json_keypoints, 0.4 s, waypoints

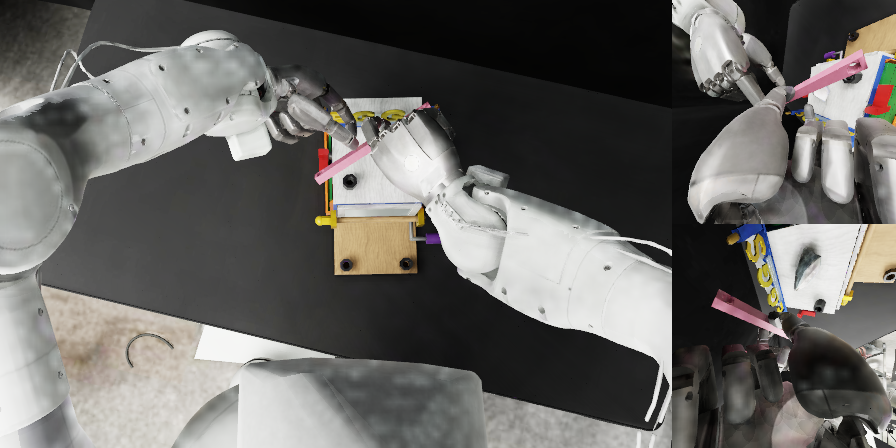R 501 31 261, 59 20 -78, -50 -67 -55, 9, tips -40 -86 193, -40 -102 193, -24 -78 96, -5 -82 91, 16 -87 80. L 481 83 257, -38 -79 -48, 58 20 -79, 28, tips -45 76 197, -44 112 196, -25 77 99, -5 79 94, 14 83 85. Camera 245 48 1012, 15 4 -99, 24 -97 0
{"right": {"points": [429.7, 7.5, 354.9, 508.1, 41.0, 269.1, 493.3, 21.5, 253.0], "thumb": [-40.3, -85.8, 192.7], "index": [-39.9, -101.6, 193.4], "middle": [-24.2, -77.7, 96.4], "ring": [-4.6, -81.8, 91.2], "little": [16.1, -87.3, 80.4]}, "left": {"points": [526.5, 178.4, 314.1, 495.1, 87.9, 238.0, 467.2, 78.4, 276.0], "thumb": [-45.0, 76.3, 196.5], "index": [-44.1, 112.1, 196.3], "middle": [-25.4, 76.8, 99.3], "ring": [-5.3, 79.3, 94.0], "little": [13.6, 82.9, 84.6]}}

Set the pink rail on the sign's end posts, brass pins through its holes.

{"right": {"points": [429.7, 7.5, 355.0, 505.8, 38.0, 266.7, 495.7, 24.7, 255.7], "ring": [-4.6, -81.7, 91.3]}, "left": {"points": [517.4, 158.6, 303.2, 486.6, 68.2, 226.4, 457.5, 58.3, 266.0], "thumb": [-44.9, 76.7, 196.4], "index": [-43.8, 111.3, 196.0]}}
